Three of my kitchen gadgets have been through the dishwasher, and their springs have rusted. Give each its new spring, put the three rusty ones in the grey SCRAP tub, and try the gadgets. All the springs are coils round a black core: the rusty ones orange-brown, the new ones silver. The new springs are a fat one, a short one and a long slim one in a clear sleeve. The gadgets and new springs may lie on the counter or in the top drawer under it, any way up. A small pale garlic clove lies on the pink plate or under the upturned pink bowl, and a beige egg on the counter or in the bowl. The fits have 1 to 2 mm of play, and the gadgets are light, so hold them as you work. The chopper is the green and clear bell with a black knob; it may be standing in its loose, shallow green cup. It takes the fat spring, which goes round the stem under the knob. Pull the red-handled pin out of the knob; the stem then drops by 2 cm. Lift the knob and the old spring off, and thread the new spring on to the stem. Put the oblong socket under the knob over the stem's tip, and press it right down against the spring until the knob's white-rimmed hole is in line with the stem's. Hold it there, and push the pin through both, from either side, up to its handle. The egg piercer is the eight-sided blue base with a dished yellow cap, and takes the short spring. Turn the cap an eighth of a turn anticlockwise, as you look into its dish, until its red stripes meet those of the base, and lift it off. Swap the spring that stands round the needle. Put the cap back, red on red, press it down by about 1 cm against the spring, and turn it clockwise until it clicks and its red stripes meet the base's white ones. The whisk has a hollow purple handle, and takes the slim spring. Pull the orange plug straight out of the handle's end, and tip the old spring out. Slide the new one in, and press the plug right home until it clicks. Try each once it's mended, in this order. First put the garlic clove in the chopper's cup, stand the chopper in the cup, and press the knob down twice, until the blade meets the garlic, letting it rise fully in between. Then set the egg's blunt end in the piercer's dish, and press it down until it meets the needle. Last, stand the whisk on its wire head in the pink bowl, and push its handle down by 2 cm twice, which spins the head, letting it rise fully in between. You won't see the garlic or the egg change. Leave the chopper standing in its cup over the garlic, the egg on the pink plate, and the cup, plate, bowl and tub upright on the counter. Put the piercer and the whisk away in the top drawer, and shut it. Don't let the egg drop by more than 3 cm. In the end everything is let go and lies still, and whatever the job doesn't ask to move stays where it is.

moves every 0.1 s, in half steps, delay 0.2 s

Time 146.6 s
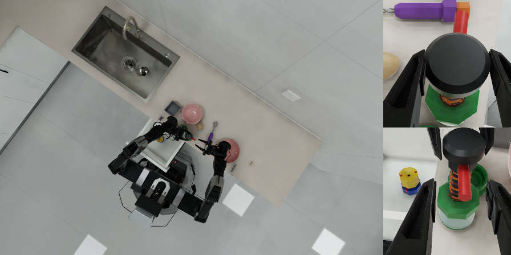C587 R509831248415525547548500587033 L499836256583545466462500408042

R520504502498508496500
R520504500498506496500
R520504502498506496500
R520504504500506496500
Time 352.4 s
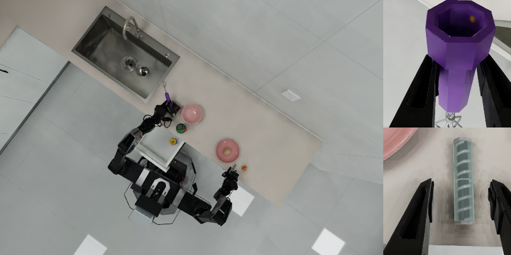C587 R577868198543564564583500444036 L464846321537553576412547511025

R502500498
R502498500500498500464
R502498500500498500464
R502500498500500500478
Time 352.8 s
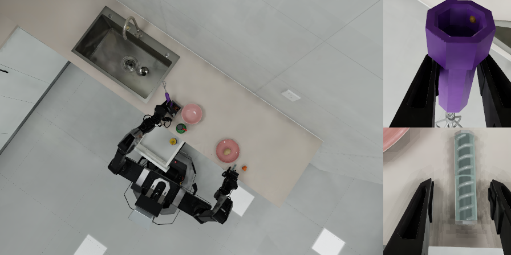C587 R577870198542565563583500444029 L464846321537553576412547511025

R502500498500500500487
R502500498500500500487
R502500498500500500487
R502476498
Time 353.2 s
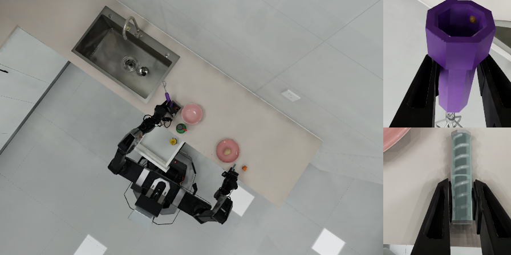C587 R577870198542565564583500445013 L464846321537553576412547511025

R502452498
R506454502
R508472506504500496490
R504494502
hold
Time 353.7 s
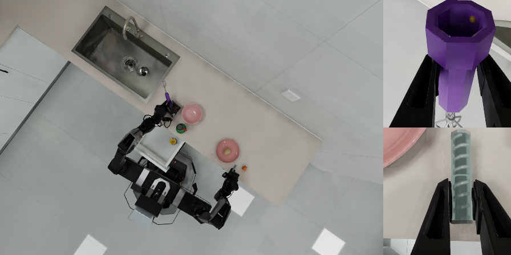C587 R577864198542565564583500445013 L464846321537553576412547511025

hold
hold
hold
hold
hold
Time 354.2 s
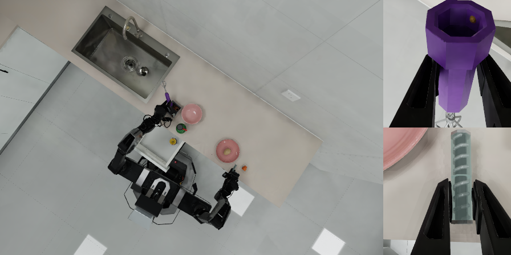C587 R577864198542565564583500445013 L464846321537553576412547511025

hold
L498480494
L496462488
L496418478502500496490
L498386468502500492490
L532384462500500476490
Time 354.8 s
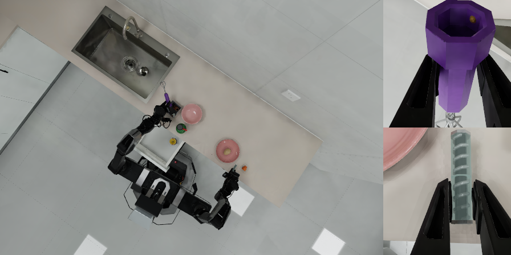C587 R577864198542565564583500445013 L462843319537555575411545510025

L564398461496500464490
R498488504504500504490 L595426455491502456490
R494476510506502510490 L609442453487502450490
R484466528514506526490 L613460445485504448490
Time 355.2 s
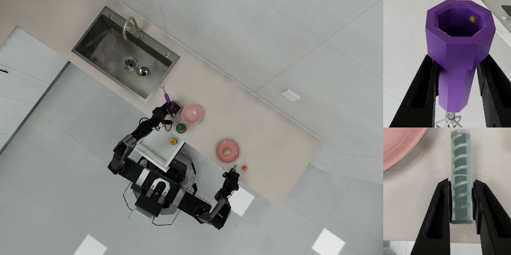C587 R577864198542565564583500445013 L469823313545549575422562507025

R473458544524506538490 L611474437481506448490
R463458552523506546490 L609486431479508448490
R457464551521506552490 L605490427479510448490
R453460549519506554490 L599496419475512450490
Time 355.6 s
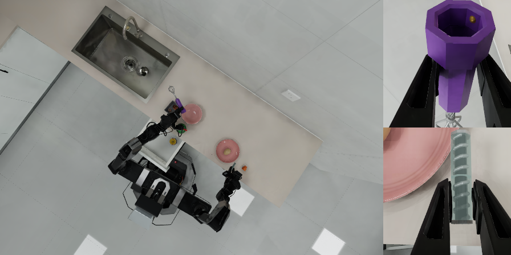C587 R573859203530566568577525442013 L490816302562538569450587497025

R453460545515506554490 L593502413471512452490
R451454541513506554490 L585508407469514454490
R450452539511506556490 L581512403469516456490
R448450533507506556490 L575516399467518458490
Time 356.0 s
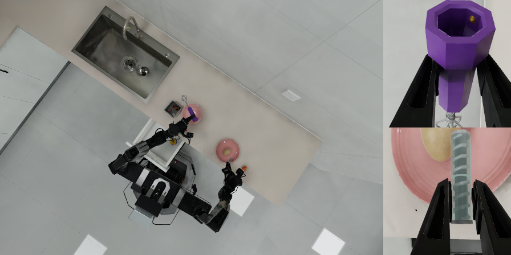C587 R564852212508565575555560442013 L509814288578524558485597480025

R448448529503506556490 L573518397465518456490
R446444525501506558490 L563530395464520460490
R446440521499504558490 L557540391464522462490
R444438517495504556490 L547562395464522468490
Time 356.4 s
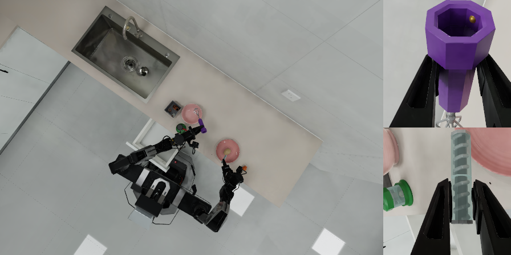C587 R554843217486561578521579442013 L523816269589509544513589456025

R444438513493504556490 L539574398466522472490
R442434509491502556490 L529578416472520480490
R444434505489502554490 L521572430476516484490
R456450507491500542490 L513550456484510490490
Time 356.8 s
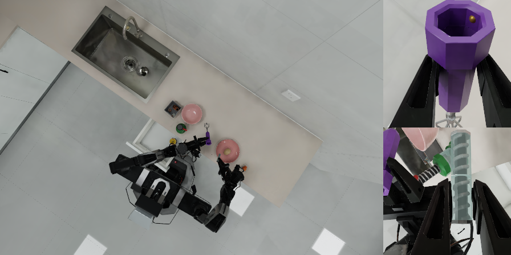C587 R544832220464554576483577438013 L532826250595497530524570433025

R466468510494500530490 L508528470492508494490
R480490510496500516490 L504506484496504496490
R488504510500498506490 L502498492
R494506508 L500496494
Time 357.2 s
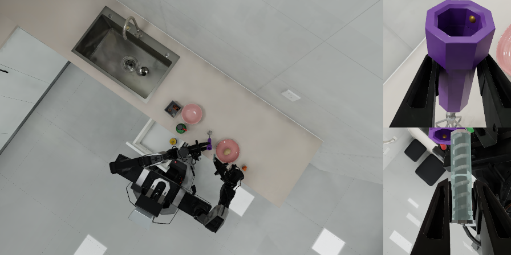C587 R537823221452547574462566435013 L534837242597494524523562425025

R494506504 L500496494
R494502500 L500494494
R492500500 L502494494
R492500500 L502492494
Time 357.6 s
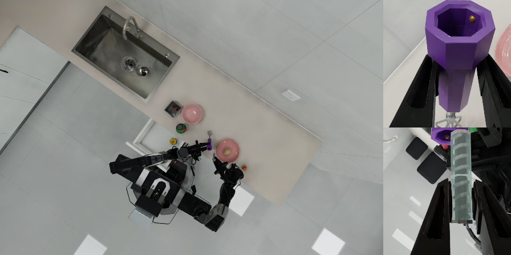C587 R536824222452546574461565435013 L534837242597494524523561424025

R494502500 L500494494
R494502500 L500496494
R494500500 L500494496
R492500500 L502494496
R494500500 L502494496
R494500500 L500496496
R494502500 L500496496
R492500500 L500496494
R486498506 L500494496
R480496510498496502490 L502494494
R474494516498494504490 L502492496
R474494518 L500496494
R476496516 L500496496
R480496514500496502490 L500496496
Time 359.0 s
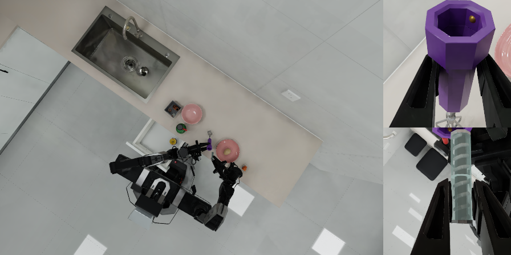C587 R533823224449545573461564434013 L534837242597494524523561424025

R484496510 L500494496
R486500510 L502494496
R486502512 L502492496
R488502514 L500496496
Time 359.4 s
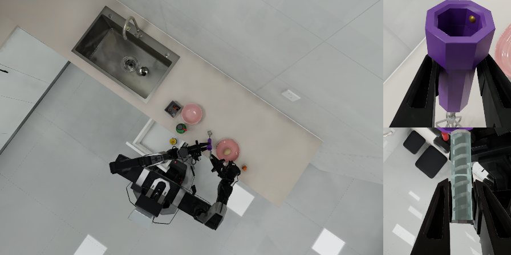C587 R531822226448545572461563433013 L534837242597494524523561424025

R492504512 L500496496
R494506508 L500496494
R494504504 L500494496
R494504502 L502494496
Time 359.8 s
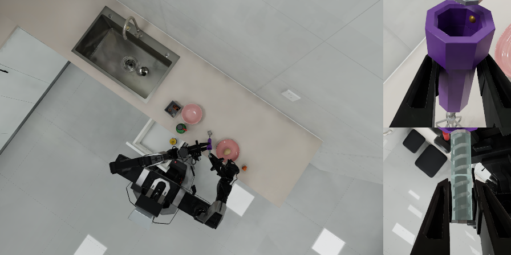C587 R530822228448545572461563433014 L534837242597494524523561424025

R494502502 L502494496
R494504500 L500496496
R496502500 L500496496
R494502500 L500496496
R494502500 L500494496
R496502500 L500494496
R496502500 L500494496
R494502500 L502494496
R494502502 L502496496
R496502500 L500498496
R494502500
R494502500 L500498496
R496502500 L502496498
R496502500 L500496498
R496502500
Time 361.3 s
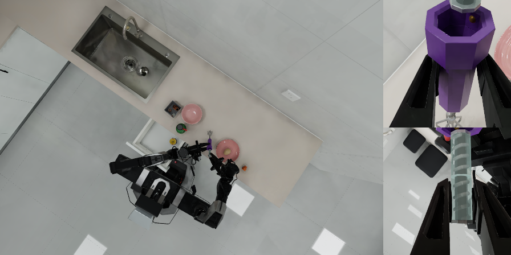C587 R530822228448545573461564433014 L534836242597494524523561424025

R496502500
R496502502
R496502502
R496502500
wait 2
R498502502
R498502504
R498502506
R500504508
R502504510
R502506512
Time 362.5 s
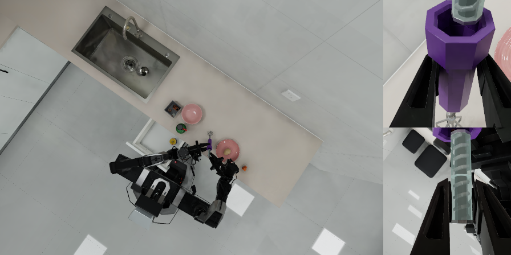C587 R529823229447545572461563432014 L534836241597493524523561424025

R500512514
R500514514
R500510508
R502510508
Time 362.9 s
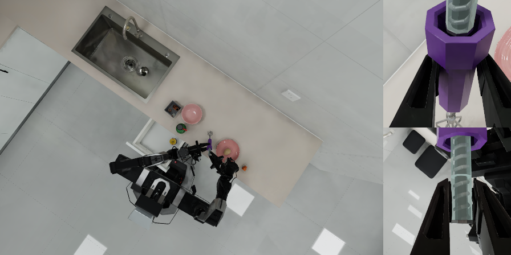C587 R529825231447545572462563433014 L534836241597493524523561424025

R502510510
R500512510
R500510510
R500508508
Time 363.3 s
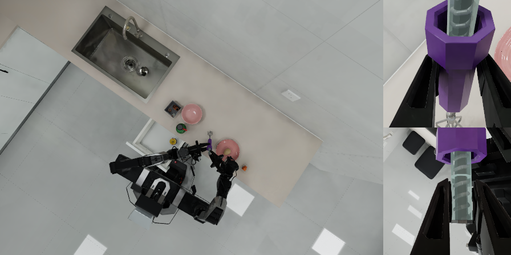C587 R530827233447545572461563433014 L534836241597493524523561424025

R500506504
hold
hold
hold
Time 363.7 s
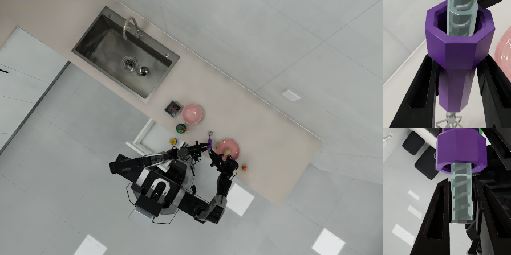C587 R530828234447545572462563433014 L534836241597493524523561424025

R500502504
R500504504
R500504502498502500517
R500502502498502500517
R500500500500500500513
hold
